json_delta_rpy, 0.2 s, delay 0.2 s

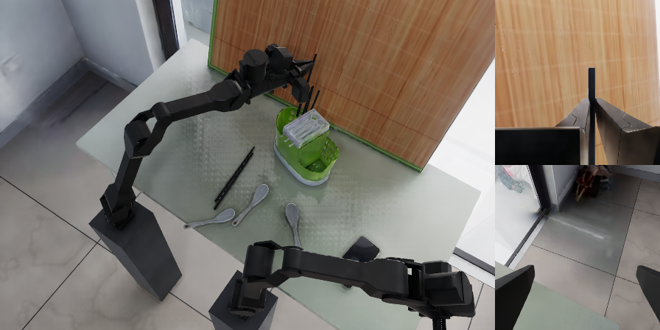R 188 -649 251, 30 -68 -67, -92 -40 0, 86. L 562 -64 353, 89 -46 -1, -46 -88 4, 4. Camera -211 -385 1183, 43 29 -86, 56 -83 0

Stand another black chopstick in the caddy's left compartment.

{"left": {"position": {"x": 0.1, "y": 0.0, "z": -35.2}, "grip": 0.00}}
